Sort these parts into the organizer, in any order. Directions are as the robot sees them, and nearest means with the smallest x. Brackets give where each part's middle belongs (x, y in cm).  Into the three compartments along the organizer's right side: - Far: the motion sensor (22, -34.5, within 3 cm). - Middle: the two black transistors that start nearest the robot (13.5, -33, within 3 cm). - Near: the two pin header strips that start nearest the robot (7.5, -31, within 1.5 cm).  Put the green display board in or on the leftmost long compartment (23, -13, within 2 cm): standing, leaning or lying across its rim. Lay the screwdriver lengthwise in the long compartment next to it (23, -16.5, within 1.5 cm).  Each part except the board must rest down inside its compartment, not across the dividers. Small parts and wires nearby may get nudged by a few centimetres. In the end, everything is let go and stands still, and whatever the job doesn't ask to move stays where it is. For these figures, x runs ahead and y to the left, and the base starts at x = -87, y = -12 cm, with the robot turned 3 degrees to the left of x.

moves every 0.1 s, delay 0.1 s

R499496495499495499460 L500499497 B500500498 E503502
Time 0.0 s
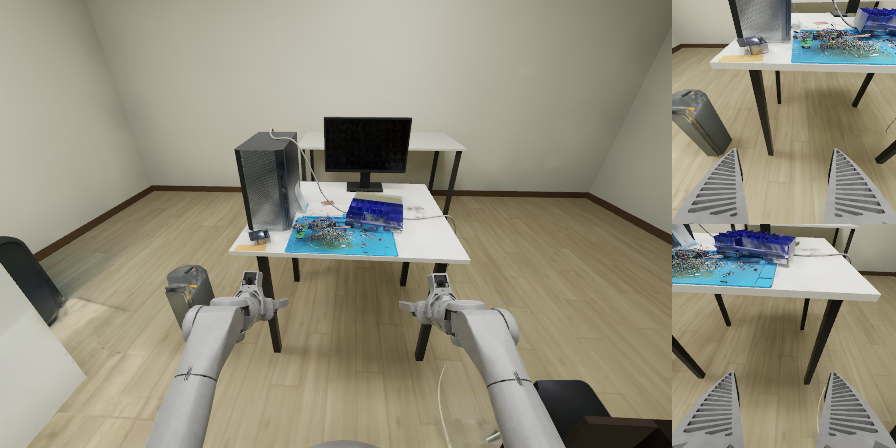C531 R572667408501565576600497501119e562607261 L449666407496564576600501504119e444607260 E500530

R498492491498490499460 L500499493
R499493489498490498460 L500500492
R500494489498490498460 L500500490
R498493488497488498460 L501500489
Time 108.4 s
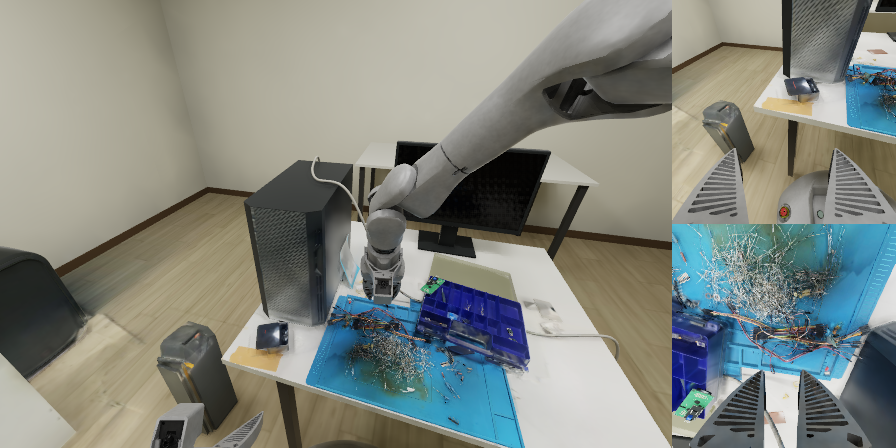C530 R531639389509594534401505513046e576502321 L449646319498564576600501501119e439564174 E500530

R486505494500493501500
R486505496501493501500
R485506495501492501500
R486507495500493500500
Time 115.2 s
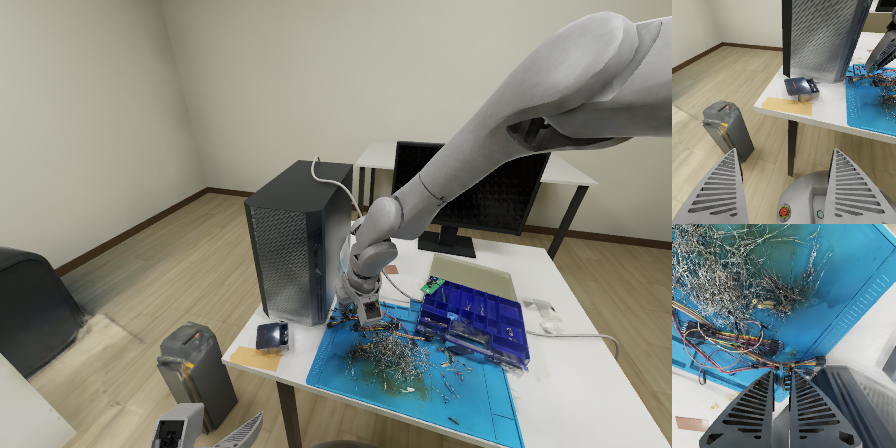C530 R510650386491593537403500474021e570510324 L449646319498564576600501501119e439564174 E500530

R500499498
hold
hold
hold
hold
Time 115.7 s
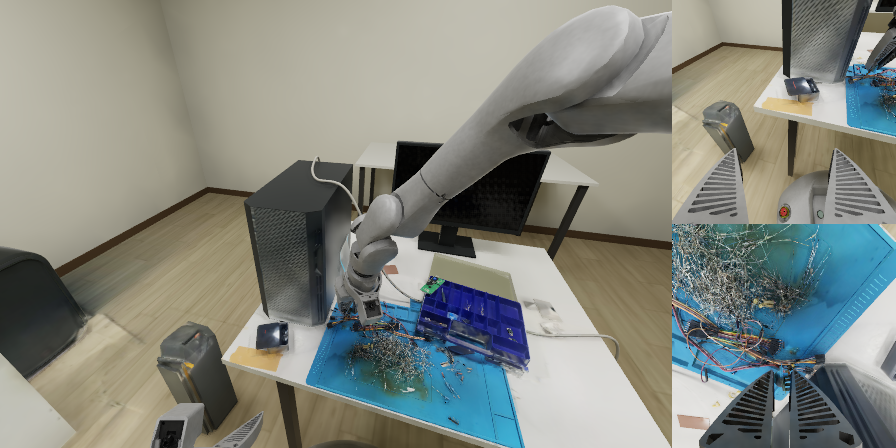C530 R510649386491593536403500475021e571509324 L449646319498564576600501501119e439564174 E500530

hold
R505497500500503500500
R511495500500506500500
R512493502501507500500
R512492503501507500500
R512492503500506501500
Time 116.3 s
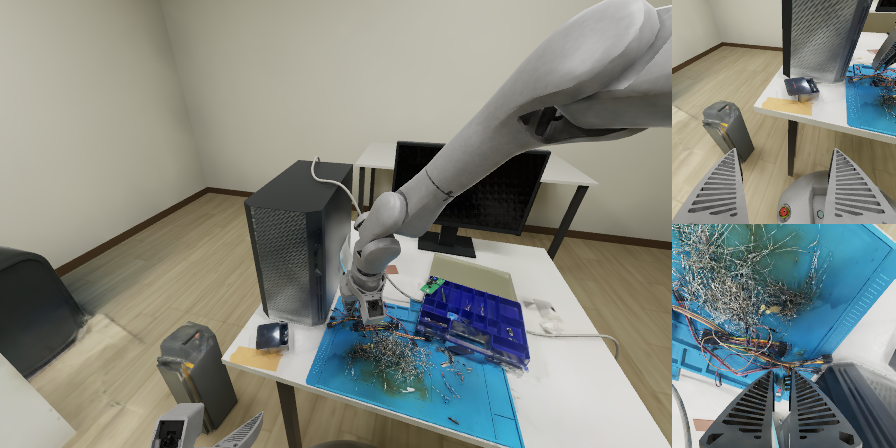C530 R515648385495593536401501483021e573508323 L449646319498564576600501501119e439564174 E500530

R513492503500506501500
R514493503501507500500
R514493503501507500500
R514493503501507500500
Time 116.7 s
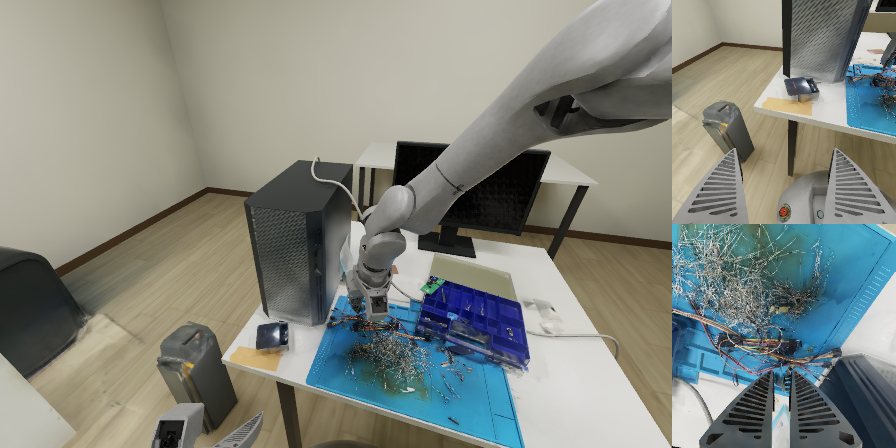C530 R519645385497593536400500491021e575506322 L449646319498564576600501501119e439564174 E500530

R515493504501507500500
R515494503500507500500
R516494503500508500500
R516493503501507500500
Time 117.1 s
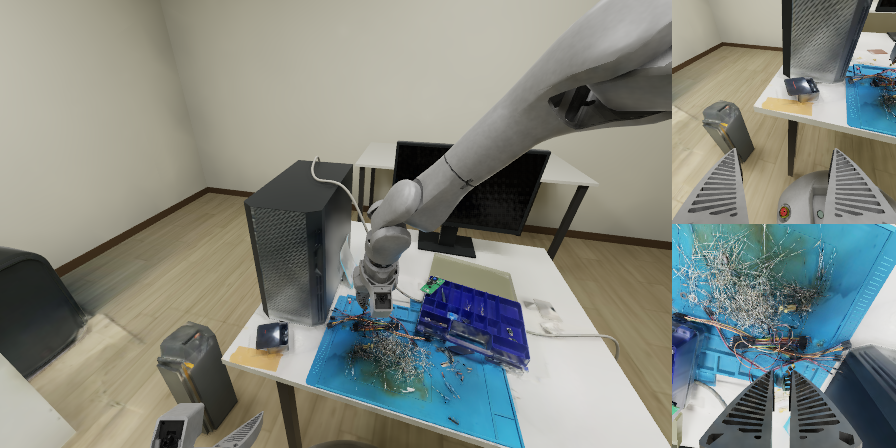C530 R525642385501593536400500502021e578504321 L449646319498564576600501501119e439564174 E500530

R513494503501506500500
R514494502500506500500
R515494502500507500500
R516494503501507500500
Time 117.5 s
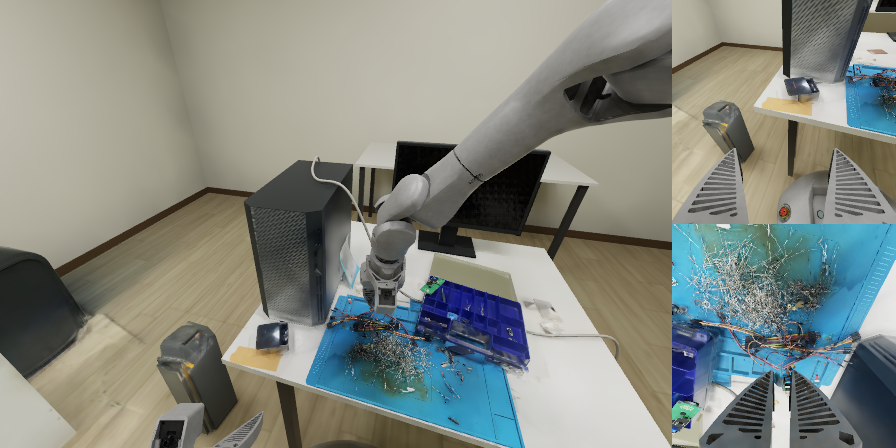C530 R529640385503593536400500510021e580502320 L449646319498564576600501501119e439564174 E500530

R516494503501506500500
R517493503501506500500e512499496
R517493503501507500500e512500496
R510495503501505500500
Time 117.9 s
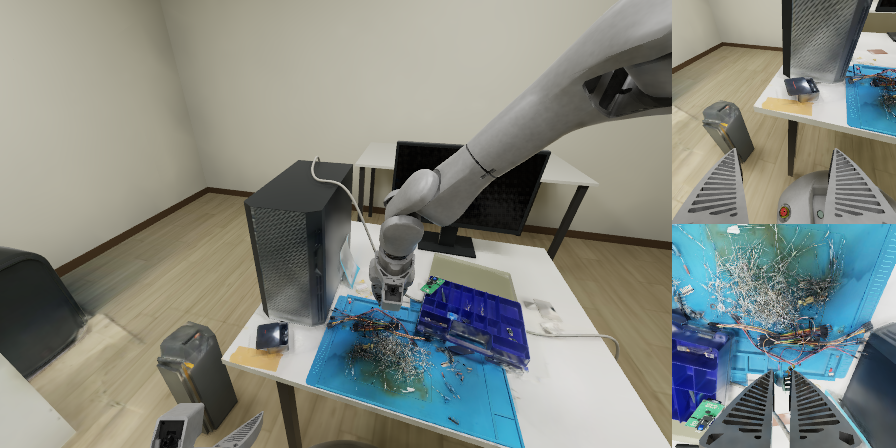C530 R535638385506593536402500518021e584501319 L449646319498564576600501501119e439564174 E500530

R510496502500505500500
R512495502500506500500
R514494503501507500500
R515494503501507500500
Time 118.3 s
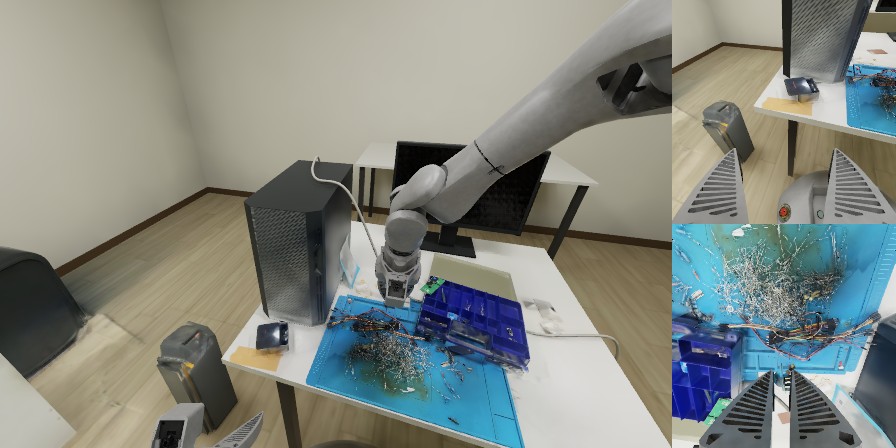C530 R539636385509593535403500526021e586501318 L449646319498564576600501501119e439564174 E500530

R516495502500507500500
R517495502500507500500
R517495503501507500500
R517496503501507500500
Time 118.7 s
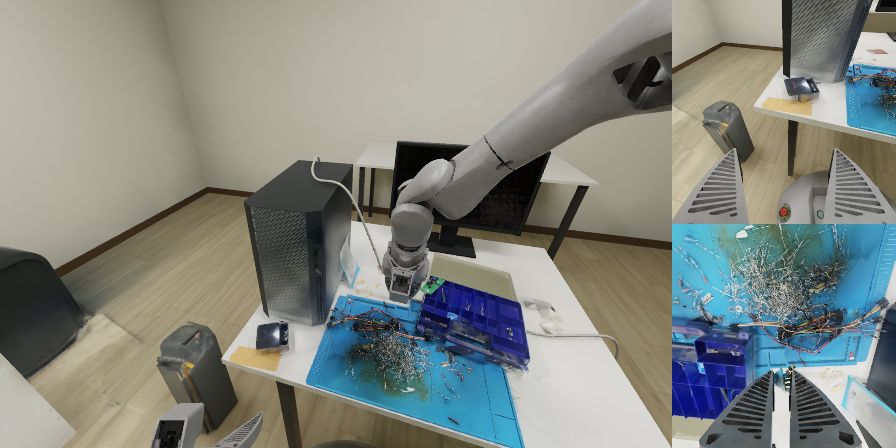C530 R545634385512594533406499535021e589500317 L449646319498564576600501501119e439564174 E500530

R517497502500507500500
R517497502500508500500
R518496503501508500500
R515496503501506500500
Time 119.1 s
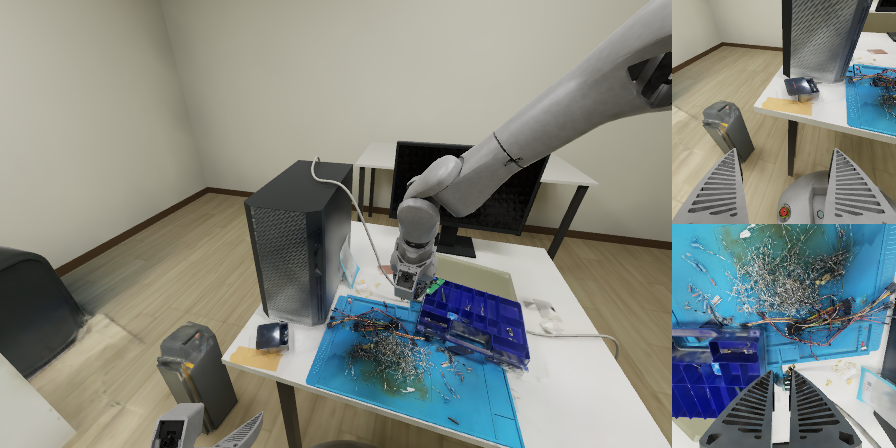C530 R551633386515594532411499545021e591500316 L449646319498564576600501501119e439564174 E500530

R515497502501506499500
R517498502500508499500
R518498501500508500500
R518498502501508500500
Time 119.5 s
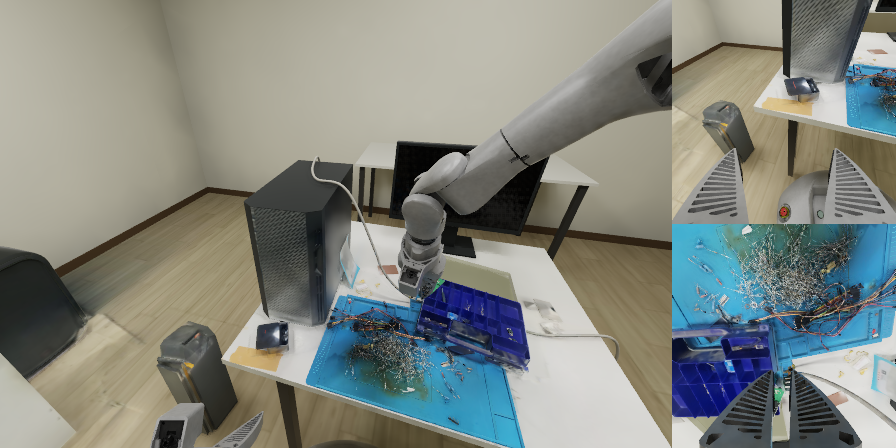C530 R556632386518594530415499553021e593499315 L449646319498564576600501501119e439564174 E500530

R518498502501508500500
R513498502500506500500
R514499502500506499500
R516499502500507499500
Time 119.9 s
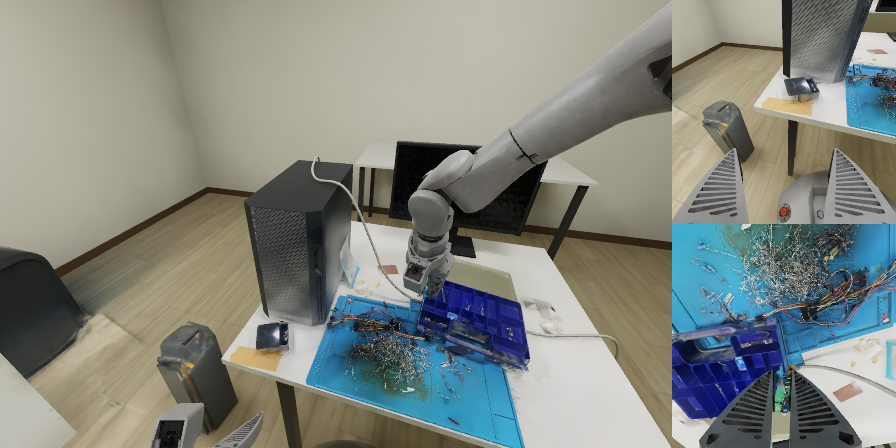C530 R562631386520594528420499560021e595500314 L449646319498564576600501501119e439564174 E500530

R517500501501508500500e509506498
R518501501501508500500e509507497
R517501501500508500500
R511500501500505500500
